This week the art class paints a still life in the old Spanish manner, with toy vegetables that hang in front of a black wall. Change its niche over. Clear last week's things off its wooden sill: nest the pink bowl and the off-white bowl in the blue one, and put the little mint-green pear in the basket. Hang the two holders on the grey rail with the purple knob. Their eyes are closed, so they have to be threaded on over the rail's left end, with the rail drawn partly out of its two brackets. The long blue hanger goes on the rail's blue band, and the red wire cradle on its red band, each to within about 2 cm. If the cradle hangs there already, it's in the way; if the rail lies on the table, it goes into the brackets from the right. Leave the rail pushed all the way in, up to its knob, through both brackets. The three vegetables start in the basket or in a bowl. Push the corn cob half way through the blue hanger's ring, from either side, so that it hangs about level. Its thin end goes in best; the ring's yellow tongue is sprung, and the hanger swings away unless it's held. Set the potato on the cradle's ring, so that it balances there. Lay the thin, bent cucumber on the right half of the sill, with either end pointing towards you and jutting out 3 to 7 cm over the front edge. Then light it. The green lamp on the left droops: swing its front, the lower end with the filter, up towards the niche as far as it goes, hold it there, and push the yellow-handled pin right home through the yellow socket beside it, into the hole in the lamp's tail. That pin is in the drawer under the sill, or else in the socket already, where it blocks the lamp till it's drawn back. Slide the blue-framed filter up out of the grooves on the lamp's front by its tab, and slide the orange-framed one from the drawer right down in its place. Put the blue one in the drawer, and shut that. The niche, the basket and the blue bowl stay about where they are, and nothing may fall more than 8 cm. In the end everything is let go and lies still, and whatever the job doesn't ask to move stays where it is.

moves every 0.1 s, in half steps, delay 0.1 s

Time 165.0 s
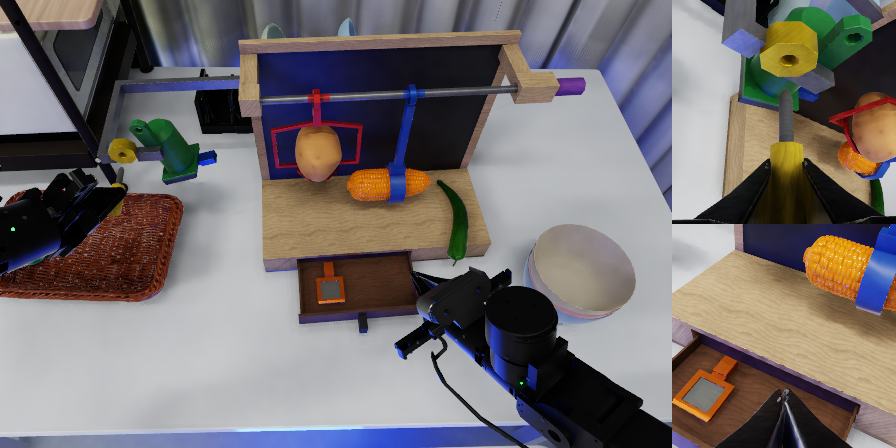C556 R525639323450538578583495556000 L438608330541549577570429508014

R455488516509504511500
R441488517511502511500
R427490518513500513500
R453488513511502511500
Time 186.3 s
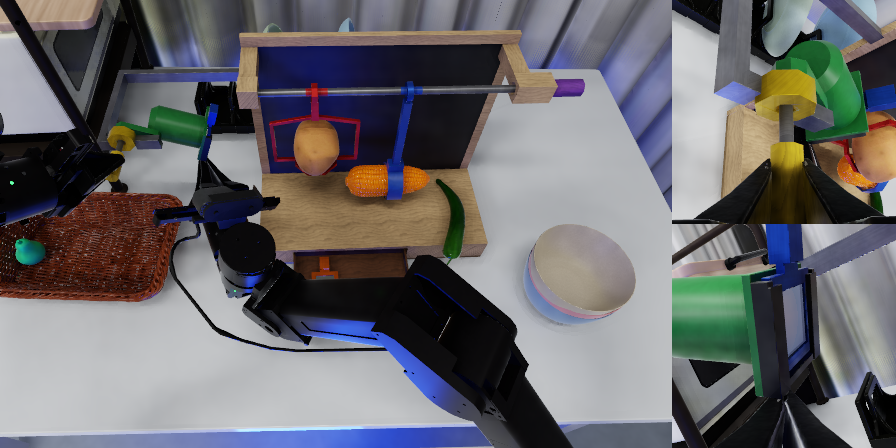C556 R453623359460478589579541546000 L435607341545549575570429504014

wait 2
R498498504
R498494506
R497490512500502500500
R497484514502504500500
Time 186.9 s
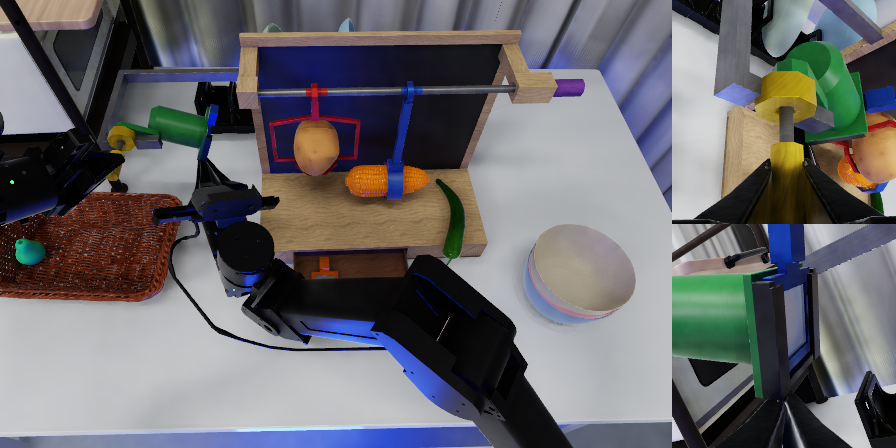C556 R453623359460479589579541546000 L435607341545549575571429504014

R497482516
R495480514502504500500
R495482512
R497486510
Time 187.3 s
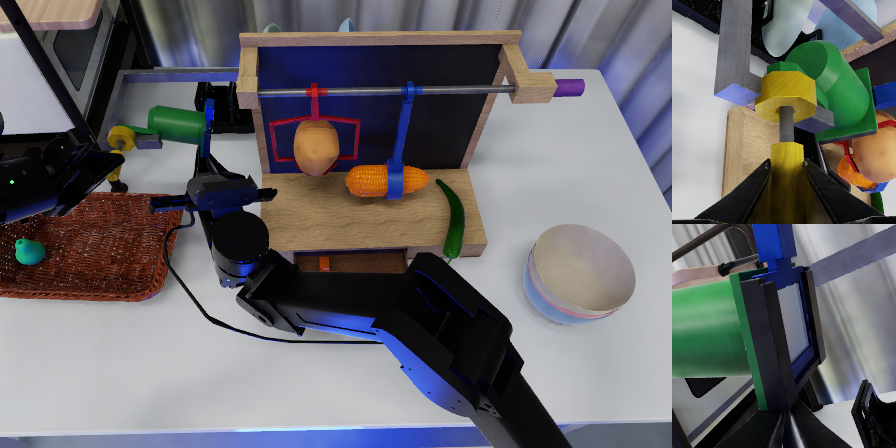C556 R452621362462479590580541543000 L435607341545549575571429504015

R500488506 L500500502
R502488504 L500502506
R502488504 L499500510
R504488504 L499500514
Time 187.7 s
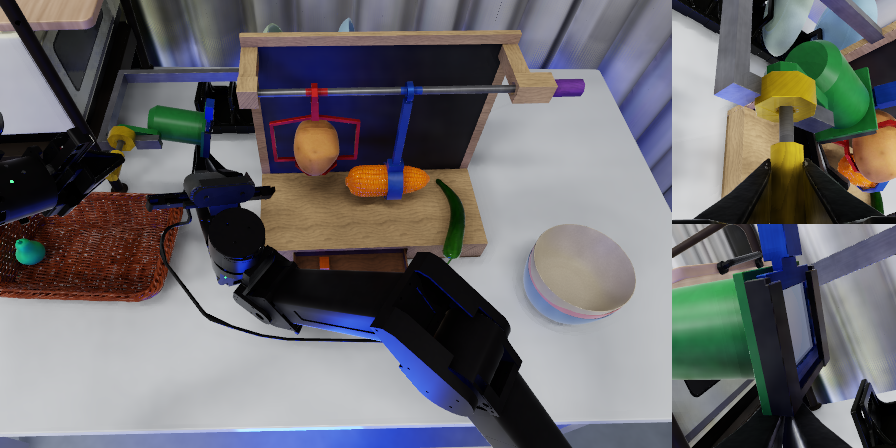C556 R451621363462480590581540543000 L435607342545549575571429504015

R504488502 L499502518500500500490
R504488502 L499500520
R504488502 L499500522
R504488502 L499500520
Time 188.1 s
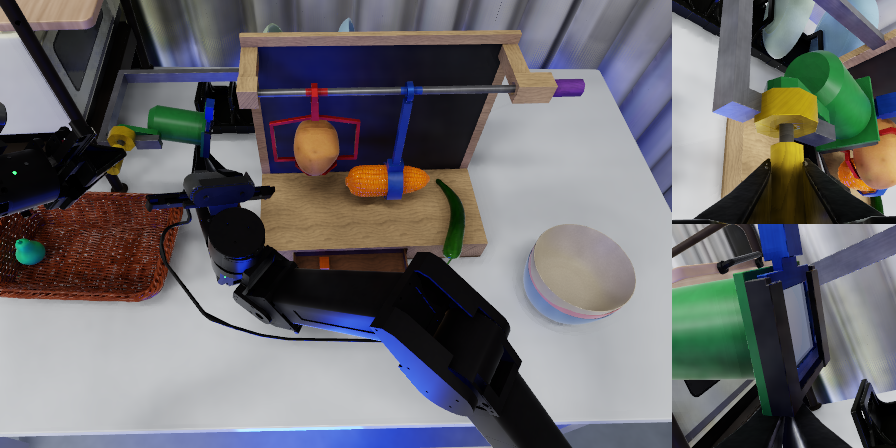C556 R451621363462480590581540543000 L435607344545549574570429504015

R504488502 L499500518
R504488502 L499500514
R504488502 L499500510
R502490502 L500500508
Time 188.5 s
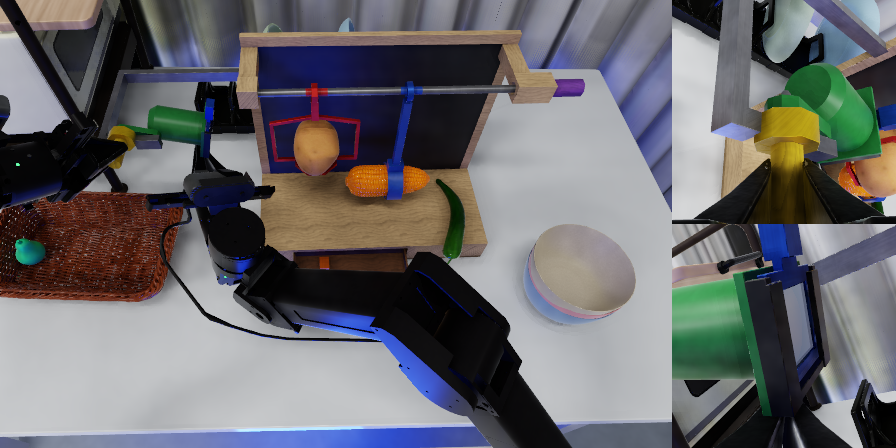C556 R451621363462480590581540543000 L434607346545549574570429504015

R502496502 L500500506
R502502502 L500502506
L500502506
R502508502 L500502506
R502514502 L502502504500500500490
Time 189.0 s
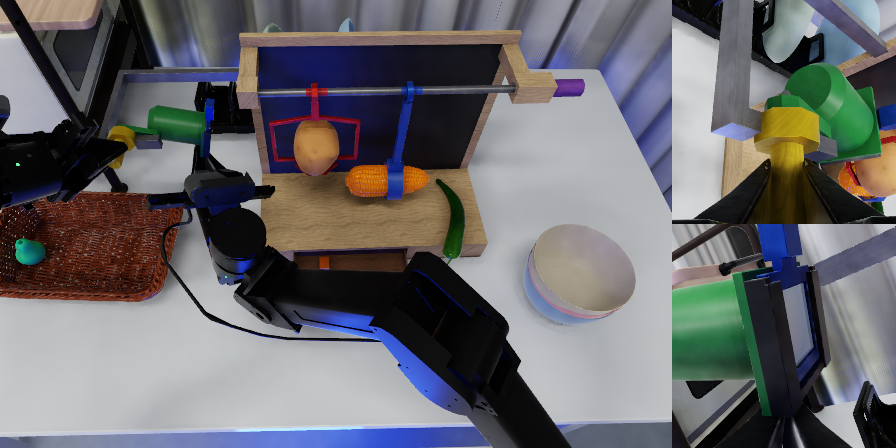C556 R451621363462479590580540544000 L434607346545550574570429504015

R504512502 L502502504
R502512502 L500502504
R500512502 L500502504
R500512500 L502504504
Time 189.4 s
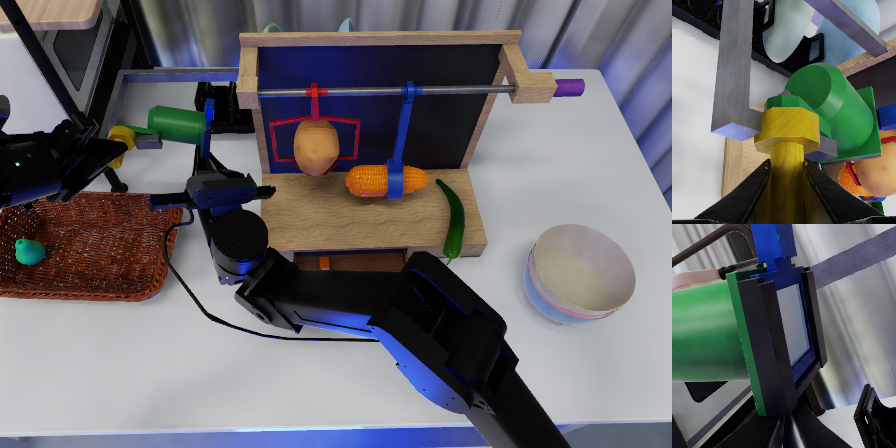C556 R452621363462477590580541544000 L434607346545550574570429505015

R500512500 L502504504
R500512502 L502502504
R500512500 L500502504
R500512500 L500502504
R500512500 L502504504
R500512502 L502504504
R500512502 L502502504
R500510500 L502502504
R498510500 L500502506
R498510500 L500504504
R505518488496502498500 L500502504
R511524477 L502502506
R518524459 L502504504
R519518445 L500504504
